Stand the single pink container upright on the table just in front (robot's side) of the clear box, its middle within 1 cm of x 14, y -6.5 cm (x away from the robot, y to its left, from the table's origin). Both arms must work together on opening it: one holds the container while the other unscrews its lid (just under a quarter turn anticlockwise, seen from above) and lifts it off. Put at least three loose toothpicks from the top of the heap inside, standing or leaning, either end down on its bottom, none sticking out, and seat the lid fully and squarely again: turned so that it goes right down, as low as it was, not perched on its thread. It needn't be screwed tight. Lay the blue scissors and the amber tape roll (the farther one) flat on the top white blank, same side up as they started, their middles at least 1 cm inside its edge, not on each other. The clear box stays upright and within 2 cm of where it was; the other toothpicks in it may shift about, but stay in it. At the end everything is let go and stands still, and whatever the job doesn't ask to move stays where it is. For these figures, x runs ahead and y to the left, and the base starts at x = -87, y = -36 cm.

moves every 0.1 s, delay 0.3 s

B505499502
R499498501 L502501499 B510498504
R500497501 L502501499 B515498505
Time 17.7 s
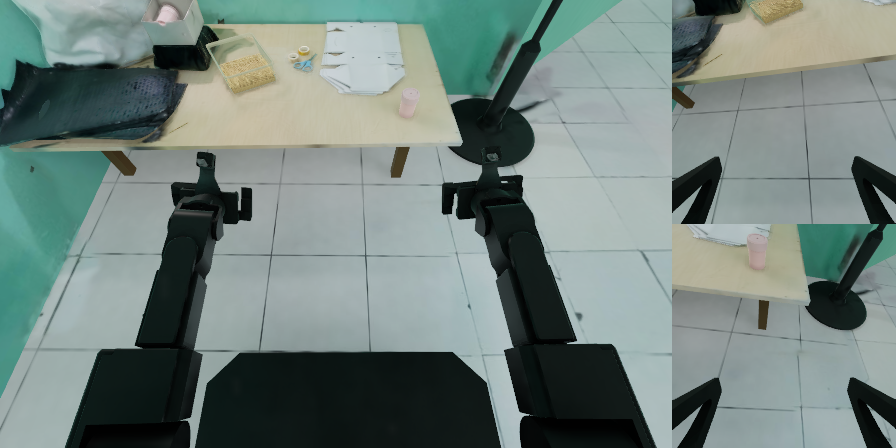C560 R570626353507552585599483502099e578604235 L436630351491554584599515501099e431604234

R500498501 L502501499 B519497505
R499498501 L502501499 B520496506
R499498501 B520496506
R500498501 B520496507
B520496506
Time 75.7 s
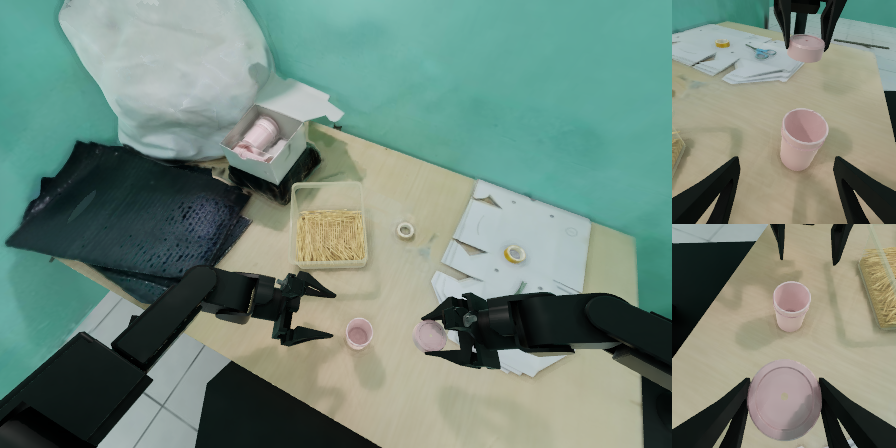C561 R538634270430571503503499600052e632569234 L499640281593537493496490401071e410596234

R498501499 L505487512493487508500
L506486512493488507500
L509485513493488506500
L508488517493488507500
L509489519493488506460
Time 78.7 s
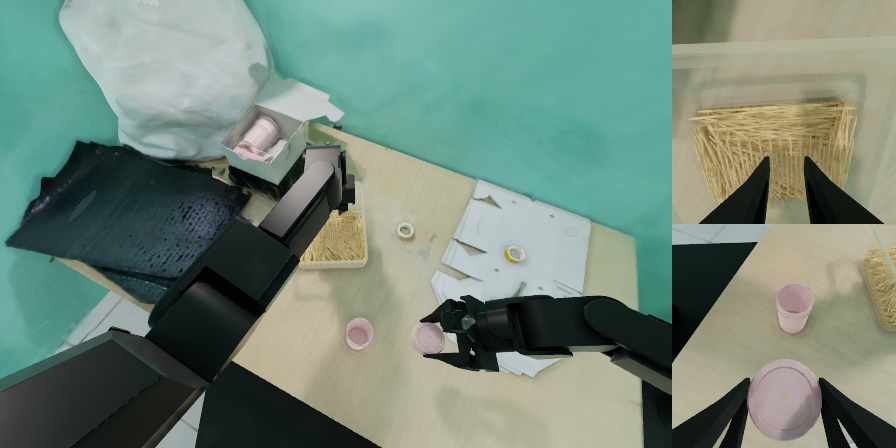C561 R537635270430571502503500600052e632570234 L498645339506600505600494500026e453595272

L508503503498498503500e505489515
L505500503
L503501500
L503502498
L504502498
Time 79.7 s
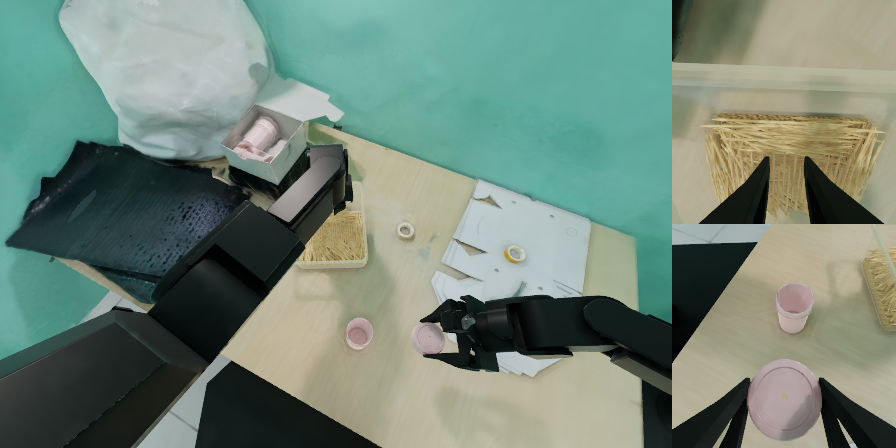C561 R537635270430571502503500600052e632570234 L495649341499600500600501507026e454591278

L502498501
hold
hold
hold
hold
hold
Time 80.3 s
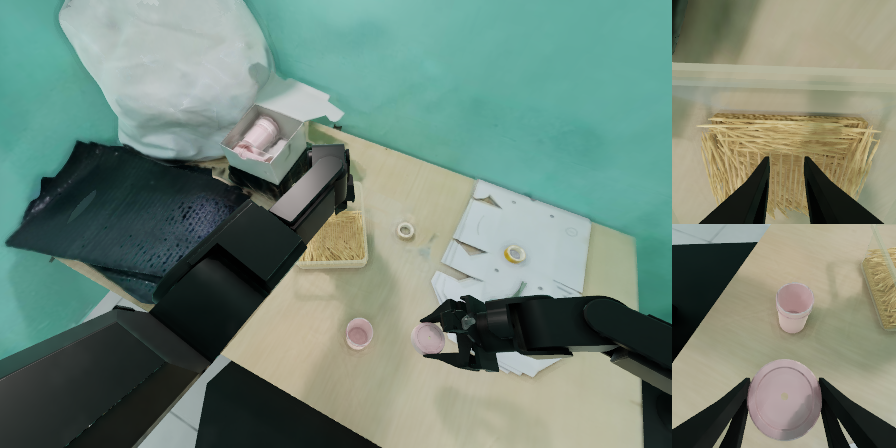C561 R537635270430571502503500600052e632570234 L496649341499600500600501507026e455591278

L502505502500501499500
L503510504
L501511504499501500500
L499510503
L498508503499500500500e498493509
L498507501e496493509
L491507503501501504500
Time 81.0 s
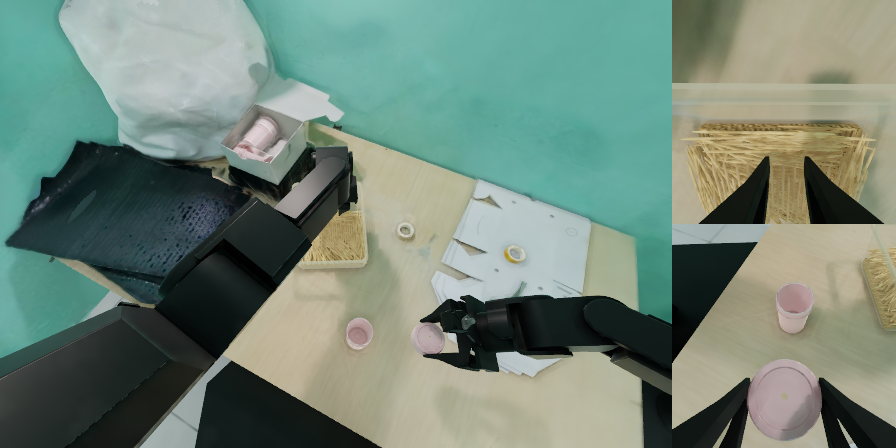C561 R537635270430571502503500600052e632570234 L498651342500600501600500504026e456590279

L488510501
L489511499
L492507499
L493506498
L492506498
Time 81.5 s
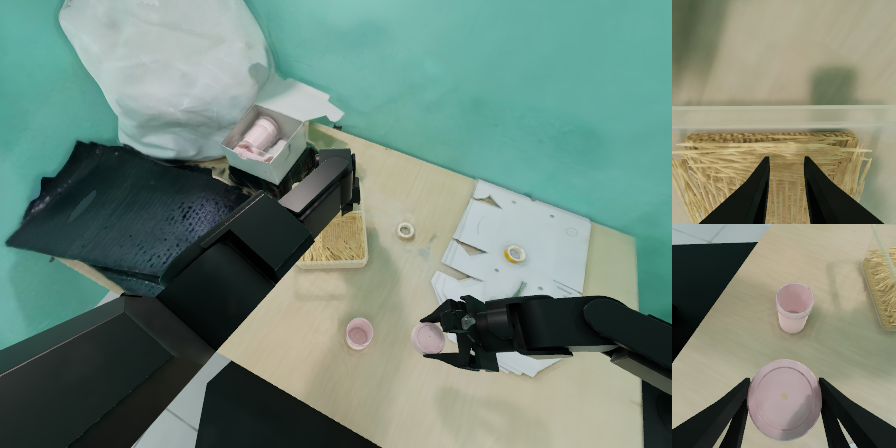C561 R537635270430571502503500600052e632570234 L500654343501600501600499503026e457588282

L492506498
L492506498
L492506498
L493506497
L494504498
L495504499
L495504499
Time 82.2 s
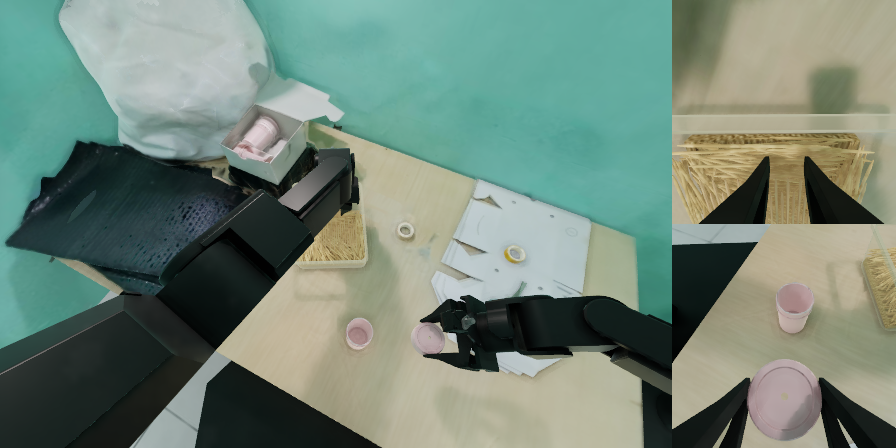C561 R537635270430571502503500600052e632570234 L499654344501600501600499503026e457587282

L495504498
L496504498
L495503498
L495503498
L496503498
L496503498
L496503498
L496503498
L496503498
L498501497
L501499496
L501499488
L502499480
L505500475e486511487
L508499474e487508489
L507500485500504499500
L509502495500503498500
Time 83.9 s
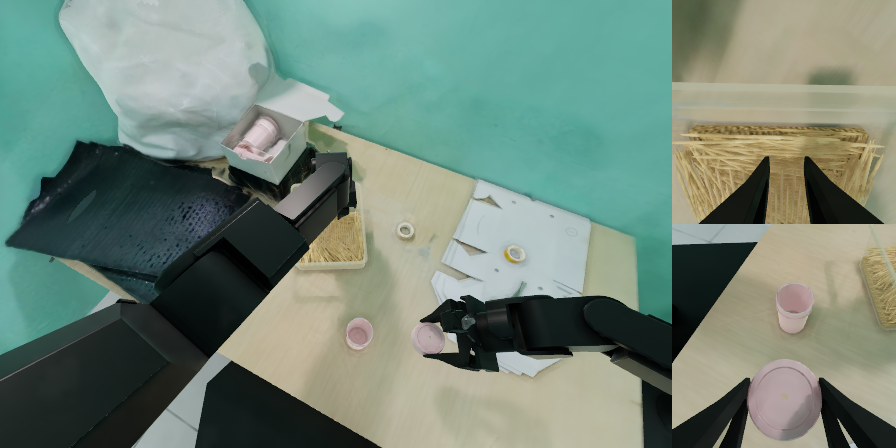C561 R537635270430571502503500600052e632570234 L498654340500600501600500506026e455589280

L509502498500501499480
L508502497499501499480
L507502495499501499492
L507502495
L509501495
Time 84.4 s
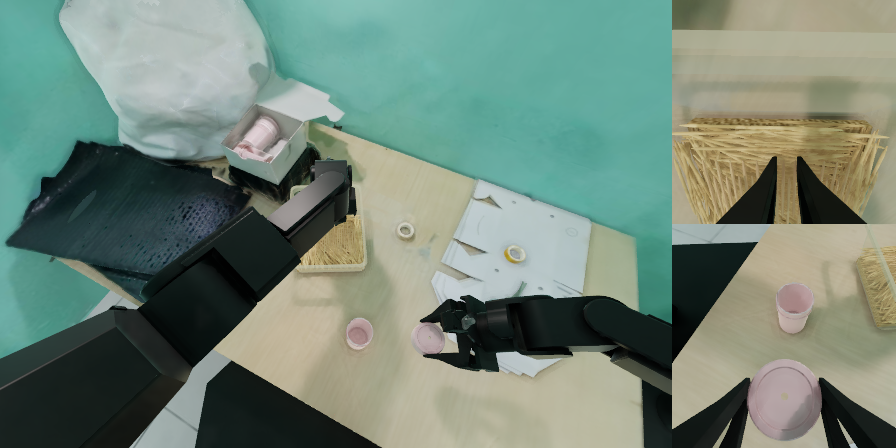C561 R537635270430571502503500600052e632570234 L497654337499600502600500505009e451590278

L509501495
L507498495
L507494495
L507483496e493493508
L507472499e489489512
L501463509504503501500
L500457517506502500500
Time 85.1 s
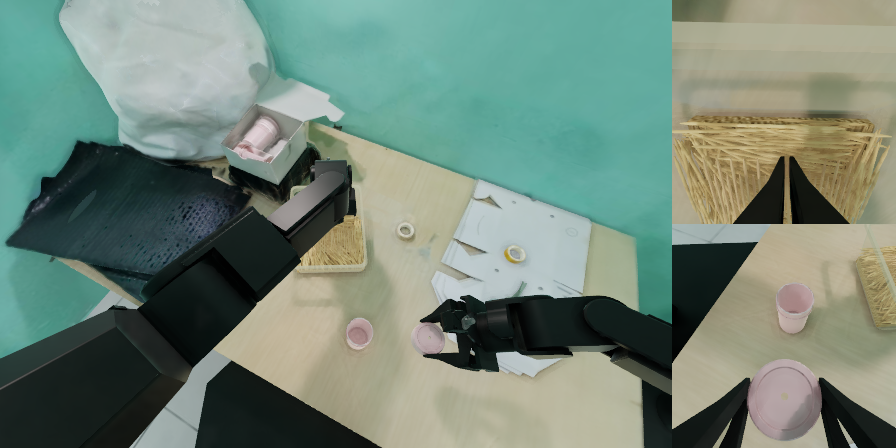C561 R537635270430571502503500600052e632570234 L498654334500600499600500506004e451590278

L503466518507502499500
L503479513506502499500e494491510
L501488509504501500500e495493507
L500488510504502500500
L500486512504501499500
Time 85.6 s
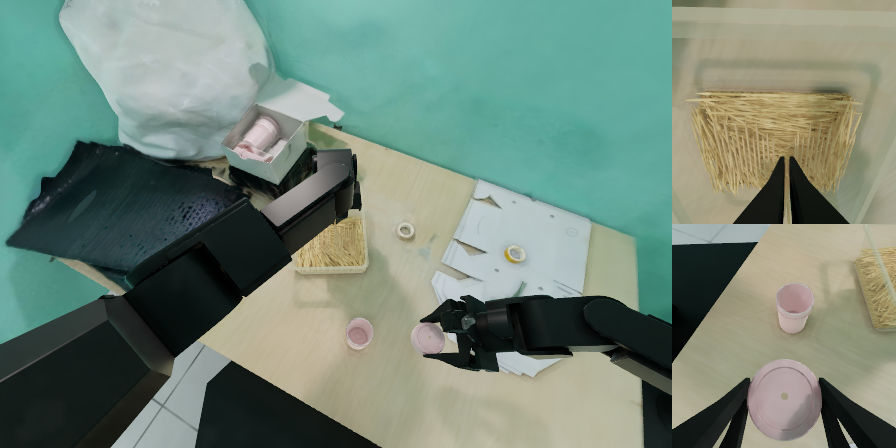C561 R537635270430571502503500600052e632570234 L499645332500600497600500505004e448587281

L500486511504501499500
L500490509503501500500
L501495504
L501498501
hold
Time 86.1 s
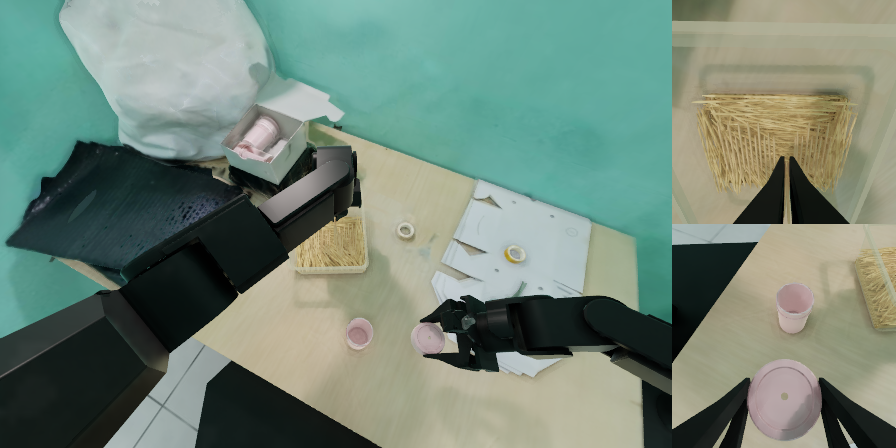C561 R537635270430571502503500600052e632570234 L499643334500600499600500504004e446586282

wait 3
L501492497506505496500
L503484493512509493500
L501482487513511491500
L503486481511512491500e468504485
L504483484512511491500e469500489
L503480487513512492500
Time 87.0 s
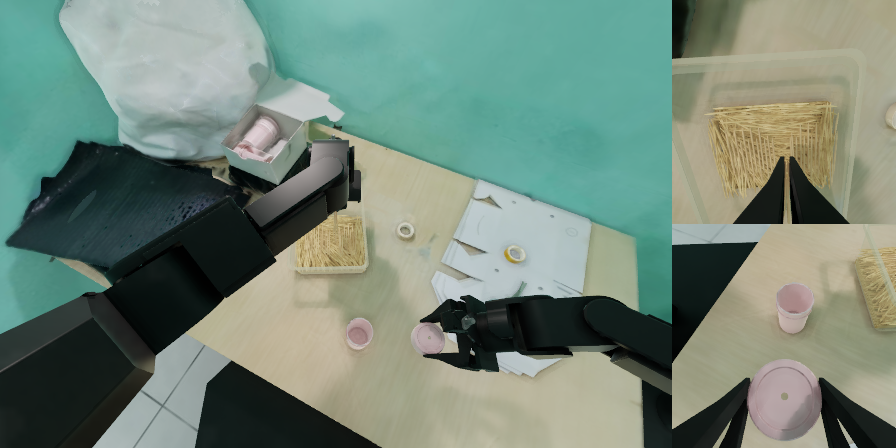C561 R537635270430571502503500600052e632570234 L500636335505599512600495495004e441586281

L506479486513512491500
L505485480511512491500
L503486480511511491500
L502485481511510491500
L504487476510511491500
